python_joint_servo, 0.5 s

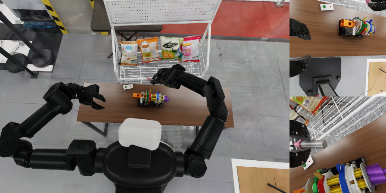R joints 78 -151 -69 -85 100 -43 -12, 562 -45 169, 26 38 -89, -91 40 -10, 19. L joints -53 92 -46 -133 40 40 -67, 327 255 281, -1 -47 -88, -100 -1 1, 38. Camera 4 -26 1327, 35 2 -94, 5 -100 -1
right.servo_j([1.365, -2.640, -1.212, -1.484, 1.737, -0.745, -0.211])
right.gripper.move(0.019)
left.servo_j([-0.924, 1.612, -0.808, -2.328, 0.692, 0.695, -1.163])
left.gripper.move(0.038)

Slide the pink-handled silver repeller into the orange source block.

right.servo_j([1.350, -2.714, -1.238, -1.528, 1.739, -0.745, -0.170])
right.gripper.move(0.000)
